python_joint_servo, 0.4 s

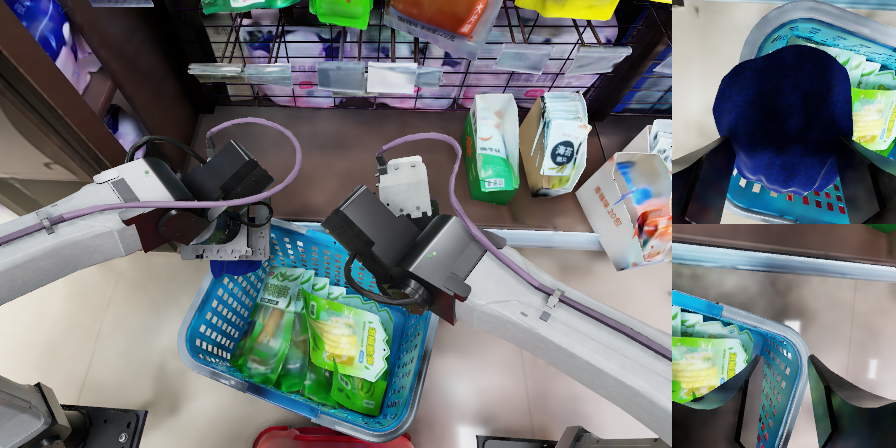R joints 53 93 77 -51 38 36, 278 -148 166, 68 -13 -73, 6 -97 23, 36. L joints -45 102 85 -57 -18 -45, 281 127 131, 41 3 -91, 5 -100 -1, 77. Camera 37 -68 710, 46 6 -89, 7 -100 -3
right.servo_j([0.919, 1.628, 1.339, -0.891, 0.665, 0.635])
right.gripper.move(0.036)
left.servo_j([-0.792, 1.779, 1.482, -0.990, -0.318, -0.792])
left.gripper.move(0.077)

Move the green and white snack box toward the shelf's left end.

right.servo_j([0.761, 1.477, 1.124, -0.442, 0.636, 0.361])
left.servo_j([-0.944, 1.685, 1.388, -1.054, -0.326, -0.944])
left.gripper.move(0.036)
